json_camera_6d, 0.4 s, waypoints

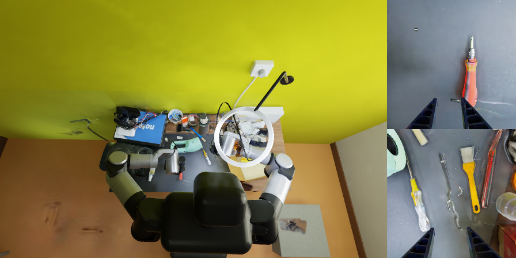R 159 137 1201, -6 16 98, 97 -21 10, 37. L -116 270 1218, -2 33 94, 100 2 1, 29. Camera 1308, 1 -36 -93
{"right": {"position": [0.159, 0.137, 1.201], "rotation": [-0.219, -0.965, 0.144, 0.974, -0.206, 0.096], "gripper": 0.037}, "left": {"position": [-0.116, 0.270, 1.218], "rotation": [0.017, -0.944, 0.329, 1.000, 0.021, 0.011], "gripper": 0.029}}

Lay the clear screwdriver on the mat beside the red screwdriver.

{"right": {"position": [0.109, 0.180, 1.249], "rotation": [-0.364, -0.914, 0.180, 0.929, -0.341, 0.144], "gripper": 0.036}, "left": {"position": [-0.163, 0.245, 1.180], "rotation": [0.022, -0.961, 0.274, 1.000, 0.025, 0.009], "gripper": 0.029}}
